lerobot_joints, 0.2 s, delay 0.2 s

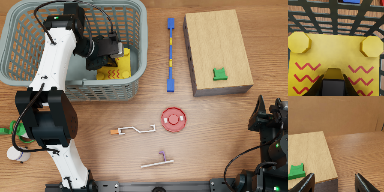R joints -12 12 14 -11 -1 0, 239 -300 225, 96 -20 -17, -20 -98 -1, 44. L joints 0 118 106 -74 31 88, 410 163 164, 5 -52 -86, -100 -4 -3, 17. Camera 21 35 895, 34 3 -94, -2 -100 -4
{"right_j1.pos": -11.9, "right_j2.pos": 11.7, "right_j3.pos": 13.7, "right_j4.pos": -11.4, "right_j5.pos": -0.7, "right_j6.pos": 0.2, "right_grip.pos": 47, "left_j1.pos": 0.0, "left_j2.pos": 118.2, "left_j3.pos": 106.1, "left_j4.pos": -74.3, "left_j5.pos": 30.6, "left_j6.pos": 88.3, "left_grip.pos": 18}

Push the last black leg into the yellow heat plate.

{"right_j1.pos": -11.9, "right_j2.pos": 11.7, "right_j3.pos": 13.7, "right_j4.pos": -11.4, "right_j5.pos": -0.7, "right_j6.pos": 0.2, "right_grip.pos": 48, "left_j1.pos": -0.2, "left_j2.pos": 122.5, "left_j3.pos": 102.5, "left_j4.pos": -69.2, "left_j5.pos": 30.2, "left_j6.pos": 89.9, "left_grip.pos": 0}
